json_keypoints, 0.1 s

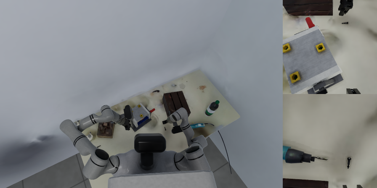R 356 -195 80, 25 6 -97, -23 97 0, 23. L 306 97 167, 11 -36 -93, -98 -18 -5, 8. Camera -146 48 1287, 54 -4 -84, -4 -100 2
{"right": {"points": [325.8, -202.9, 196.3, 361.2, -216.1, 80.4, 351.2, -174.3, 80.5]}, "left": {"points": [292.7, 140.3, 277.6, 292.4, 94.4, 165.8, 320.2, 99.3, 167.3]}}

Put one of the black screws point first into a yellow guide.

{"right": {"points": [325.8, -202.9, 196.2, 361.2, -215.6, 80.3, 351.3, -174.8, 80.4]}, "left": {"points": [317.0, 157.6, 288.5, 325.4, 95.8, 185.5, 344.9, 100.3, 186.4]}}
